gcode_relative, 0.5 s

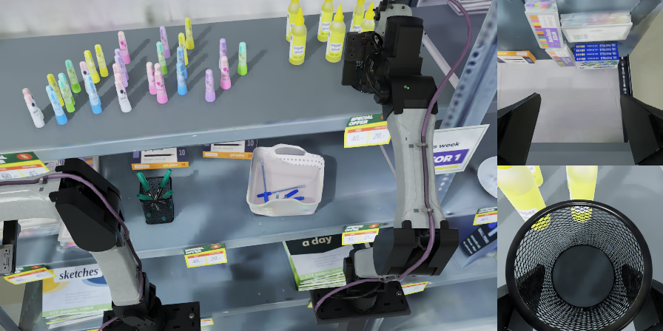R 297 -267 427, 95 -12 -29, -12 -99 0, 86. L 112 506 232, 46 0 -89, 2 100 1, 87. Camera -493 76 997, 69 -8 -72, -11 -99 0

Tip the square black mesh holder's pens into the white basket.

T1 G91 G1 X-41.6 Y4.8 Z1.9 A0.5 B3.3 C-0.1 S87.0
